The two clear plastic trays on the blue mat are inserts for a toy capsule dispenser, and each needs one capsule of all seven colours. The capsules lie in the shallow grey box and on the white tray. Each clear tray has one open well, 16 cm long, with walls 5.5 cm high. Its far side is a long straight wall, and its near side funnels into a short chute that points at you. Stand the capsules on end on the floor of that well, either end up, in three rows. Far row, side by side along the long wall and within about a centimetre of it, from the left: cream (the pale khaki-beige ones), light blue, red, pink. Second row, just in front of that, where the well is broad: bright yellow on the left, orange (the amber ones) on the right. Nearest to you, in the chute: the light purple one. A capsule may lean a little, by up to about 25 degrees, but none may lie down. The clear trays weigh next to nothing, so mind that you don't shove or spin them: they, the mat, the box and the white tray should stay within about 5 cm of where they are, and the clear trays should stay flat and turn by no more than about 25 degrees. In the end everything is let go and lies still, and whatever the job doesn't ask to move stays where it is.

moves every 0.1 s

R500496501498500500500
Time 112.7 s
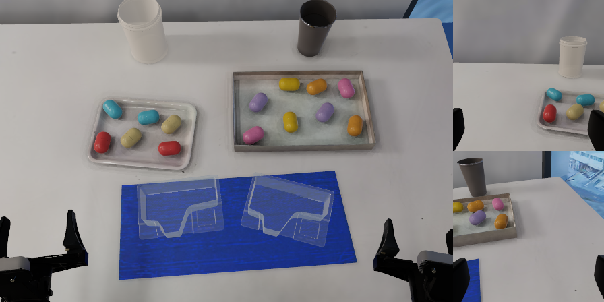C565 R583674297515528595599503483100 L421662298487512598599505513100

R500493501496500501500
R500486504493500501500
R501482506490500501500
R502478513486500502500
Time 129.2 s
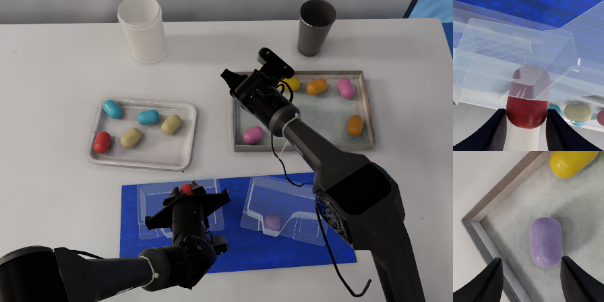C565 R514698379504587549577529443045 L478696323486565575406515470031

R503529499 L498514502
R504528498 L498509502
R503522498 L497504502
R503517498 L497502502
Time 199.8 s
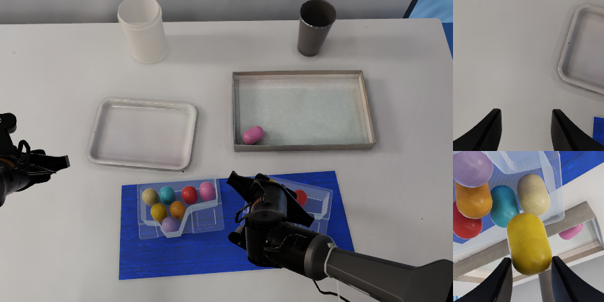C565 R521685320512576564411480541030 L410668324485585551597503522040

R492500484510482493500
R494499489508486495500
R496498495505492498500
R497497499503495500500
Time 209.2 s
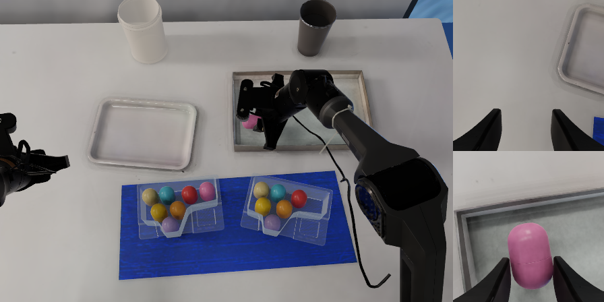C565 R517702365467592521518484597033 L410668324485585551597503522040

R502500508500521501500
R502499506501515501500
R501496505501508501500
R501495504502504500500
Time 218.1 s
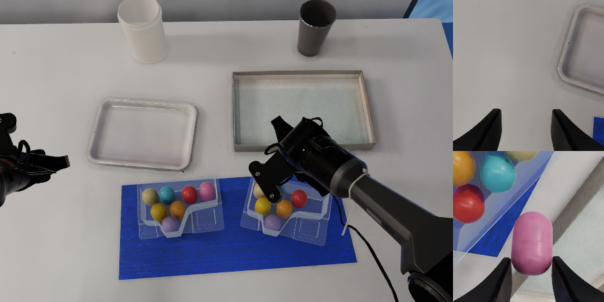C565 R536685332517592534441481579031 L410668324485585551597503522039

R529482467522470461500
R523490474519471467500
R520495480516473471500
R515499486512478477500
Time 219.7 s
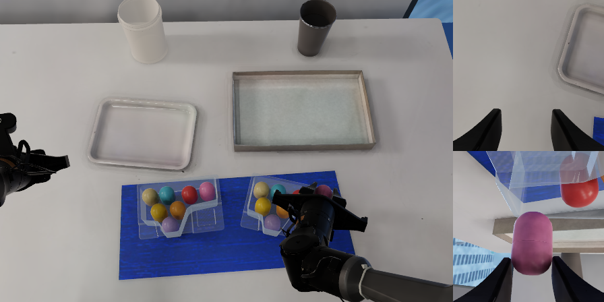C565 R547685318532564569407509535031 L410668324485585551597503522039

hold
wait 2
R499503500501500501500
R499505500501500502500
R500512500
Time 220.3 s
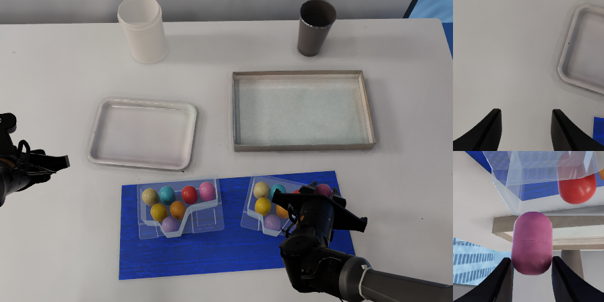C565 R546684319532563570407507536031 L410668324485585551597503522039

R500519500
R499525499
R499528499
R500525499
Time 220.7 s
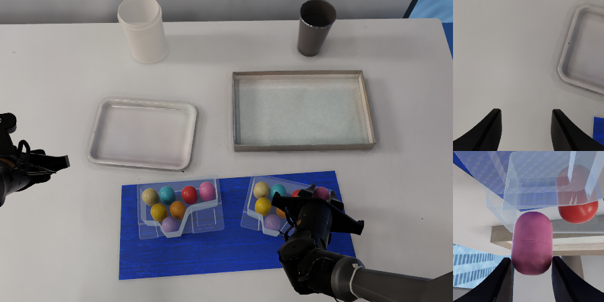C565 R546690319531563571407506536031 L410668324485585551597503522039

R500523499
R500518499
R500514498
R501510498
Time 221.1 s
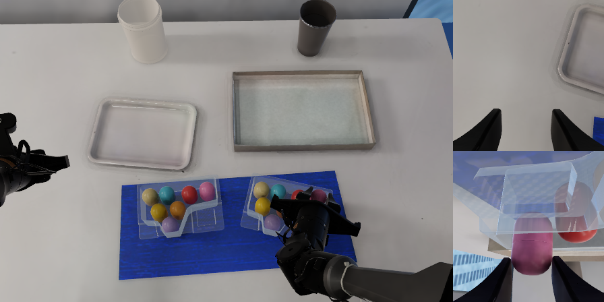C565 R546694319531563571407505536031 L410668324485585551597503522039

R501508498
R501508497
R501508497
R501507498498499499514
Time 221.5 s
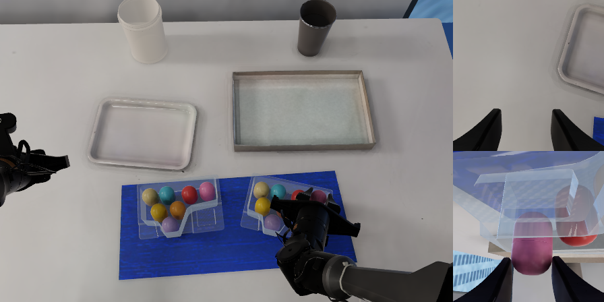C565 R546695319531564571407506536033 L410668324485585551597503522039

R501505498499500500509
R501503499
hold
R501495500501501502500
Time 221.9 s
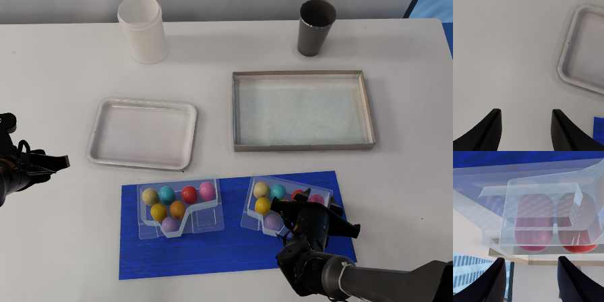C565 R546696318531564570407506536040 L410668324485585551597503522039

R501489500503501505500
R506483501504507512500
R510479501505513518500
R517480502504523524500
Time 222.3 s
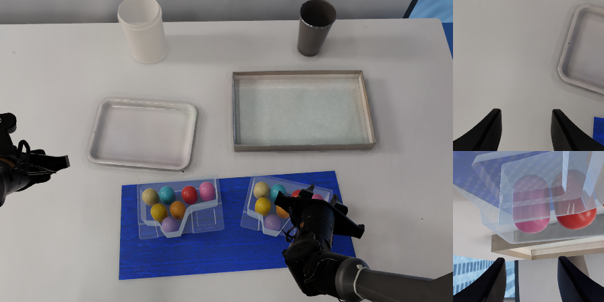C565 R548691319528565571409494542040 L410668324485585551597503522039

R523484502503531529500
R527484502504540535500
R528482503506545540500
R529480504508549542500
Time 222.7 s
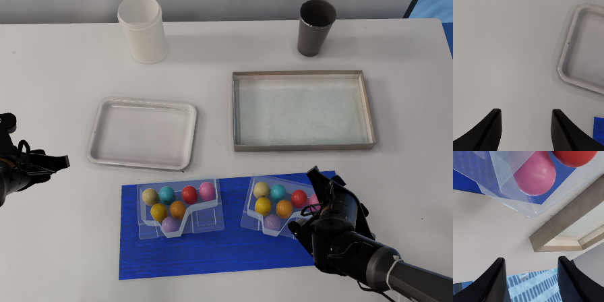C565 R558687319533573560443465574040 L410668324485585551597503522039

R529479504509551543500
R529478505510552543500
R529478505511552542500
R528478506513552541500
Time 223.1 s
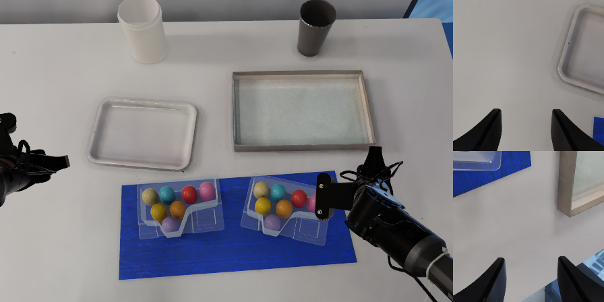C565 R570682320531582547512447584040 L410668324485585551597503522039

R528477506515553541500
R529475508517553540500
R529474509518553539500
R529473509519551537500
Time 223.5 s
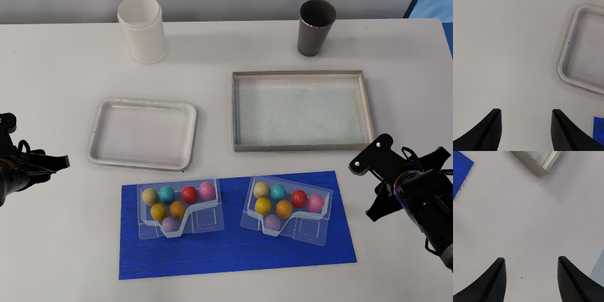C565 R581677321524587543576456548040 L410668324485585551597503522039

R528473510519548535500
R525474510519543531500
R523475510518539528500
R519477510516532523500
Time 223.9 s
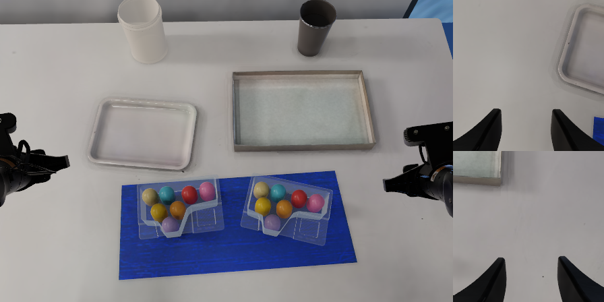C565 R590672322517587545598481499040 L410668324485585551597503522039

R517478510515527519500
R512480509512519514500
R510482508511514510500
R506484507509508506500
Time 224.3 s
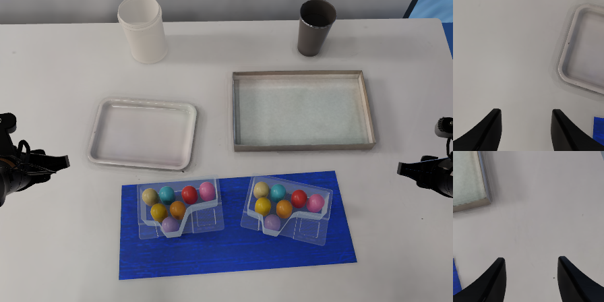C565 R594670323515586548597496478040 L410668324485585551597503522039

R503485507507505503500
R501486507506503501500
R501487506506502501500
R501487506505501500500
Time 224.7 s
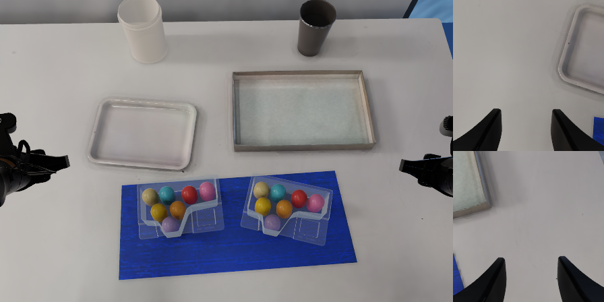C565 R594670323515586549597498475040 L410668324485585551597503522039

R501487506505500500500
R501489505505501500500
R500493503503501500500
R500497502
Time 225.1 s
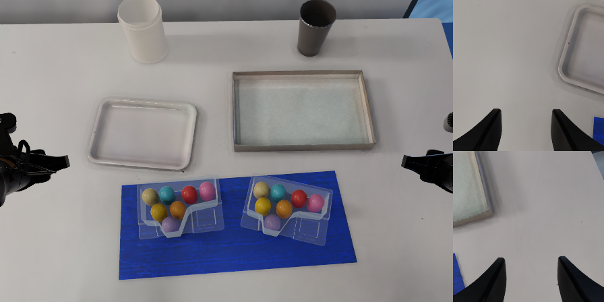C565 R594667325515584552597499474040 L410668324485585551597503522039

hold
hold
hold
hold
hold
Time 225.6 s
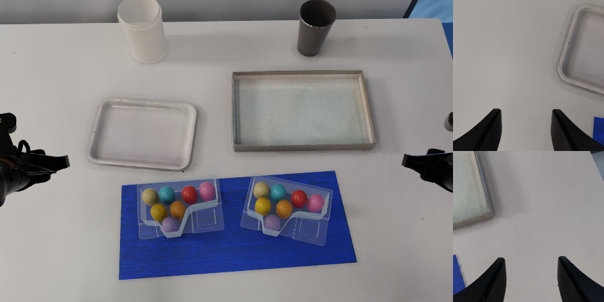C565 R594667325515584553596499473040 L410668324485585551597503522039

hold
hold
hold
hold
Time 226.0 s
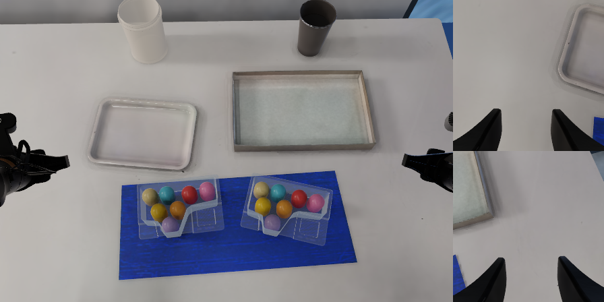C565 R594667325515584553596499473040 L410668324485585551597503522039

hold
hold
hold
hold
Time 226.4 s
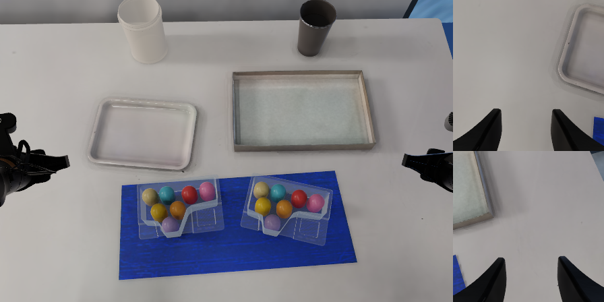C565 R594667325515584553596499473040 L410668324485585551597503522039

hold
hold
hold
hold
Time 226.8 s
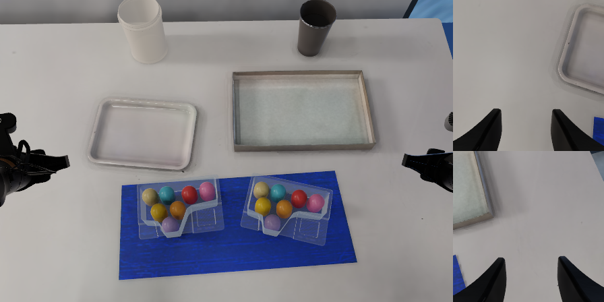C565 R594667325515584553596499473040 L410668324485585551597503522039

done
